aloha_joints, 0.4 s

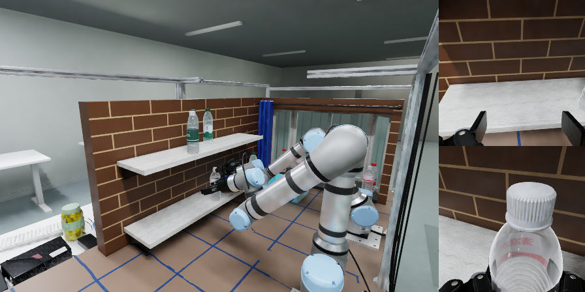R joints 106 -55 99 -198 -83 -4, 739 6 235, 83 36 -43, 39 -92 0, 64. L joints -85 -88 -135 17 81 4, 568 253 319, 90 -7 -42, -8 -100 0, 88. Camera -125 1032 774, 61 -76 -22, -78 -62 0
[-1.475, -1.535, -2.365, 0.297, 1.415, 0.075, 1.00, 1.846, -0.952, 1.720, -3.456, -1.448, -0.066, 0.72]

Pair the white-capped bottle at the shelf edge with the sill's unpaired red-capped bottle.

[-1.475, -1.535, -2.365, 0.297, 1.415, 0.075, 1.00, 1.821, -1.225, 1.955, -3.423, -1.425, -0.077, 0.27]
